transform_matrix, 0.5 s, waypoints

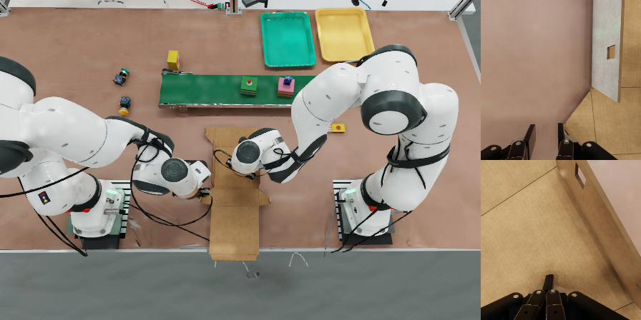R 104 -27 16, 13 5 -99, -51 -85 -11, 0. L -3 150 54, 1 -2 -100, -2 -100 2, 30. Camera -224 -12 1124, 33 -2 -95, -1 -100 1
right matrix: 0.848 -0.514 0.129 0.104 -0.523 -0.850 0.055 -0.027 0.082 -0.114 -0.990 0.016; gripper: 0.000
left matrix: 1.000 -0.021 0.011 -0.003 -0.021 -1.000 -0.019 0.150 0.011 0.018 -1.000 0.054; gripper: 0.030

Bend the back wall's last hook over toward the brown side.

right matrix: 0.856 -0.505 0.106 0.104 -0.512 -0.858 0.048 -0.028 0.067 -0.096 -0.993 0.008
left matrix: 1.000 -0.028 -0.002 -0.011 -0.028 -1.000 -0.006 0.152 -0.002 0.006 -1.000 0.053
